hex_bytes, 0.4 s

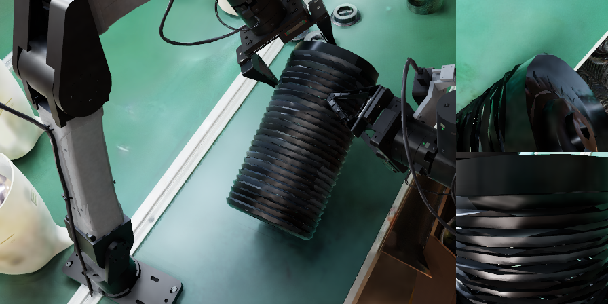R 49 567 465, -66 15 74, 38 91 15, 98. L -9 552 564, 42 89 -15, 90 -39 18, 98. Camera 706, -18 78 59, 98 22 0

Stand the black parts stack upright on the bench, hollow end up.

7C767279686F81D4EA00067383A64771D85593D00B
